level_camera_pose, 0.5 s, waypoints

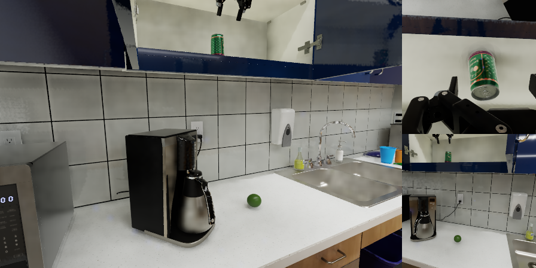R 111 -329 775, -21 90 38, -88 -1 -48, 87. Camera 443, 0 13 99, 100 2 0
R528418444479590538412499452087

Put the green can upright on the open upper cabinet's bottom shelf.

done
